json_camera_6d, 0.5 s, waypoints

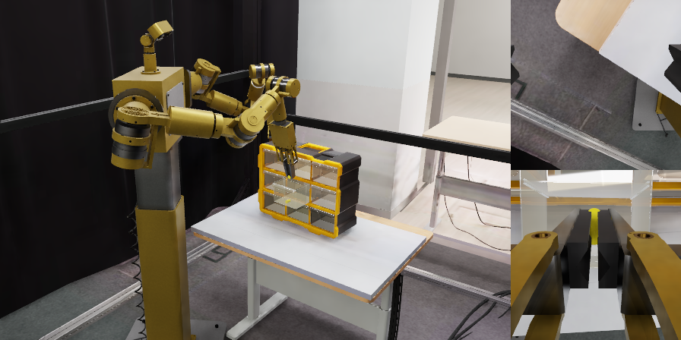R 135 14 1928, 19 82 53, 75 23 -62, 4. L 81 -94 2370, 3 95 32, -8 32 -94, 91. Camera 921, 0 -94 -34
{"right": {"position": [0.135, 0.014, 1.928], "rotation": [0.633, -0.521, 0.573, 0.750, 0.228, -0.621], "gripper": 0.004}, "left": {"position": [0.081, -0.094, 2.370], "rotation": [0.996, -0.007, -0.086, -0.079, 0.321, -0.944], "gripper": 0.091}}

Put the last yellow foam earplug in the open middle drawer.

{"right": {"position": [0.138, 0.032, 1.940], "rotation": [0.634, -0.520, 0.573, 0.750, 0.230, -0.621], "gripper": 0.002}, "left": {"position": [0.081, -0.094, 2.371], "rotation": [0.996, -0.007, -0.085, -0.079, 0.322, -0.943], "gripper": 0.091}}
